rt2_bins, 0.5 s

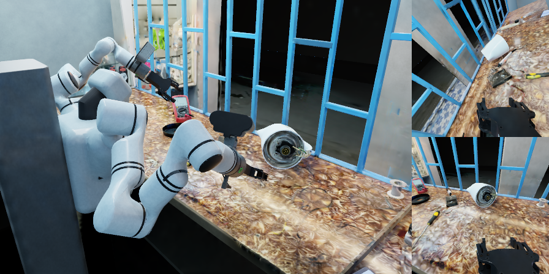R 243 -422 141, 77 29 -57, 36 -93 0, 62. L 426 162 206, 61 -52 -60, -80 -38 -47, 62. Camera -335 -907 559, 60 70 -39, 76 -66 0

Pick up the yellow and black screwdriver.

0 128 128 128 128 128 128 0 112 89 104 176 140 73 0
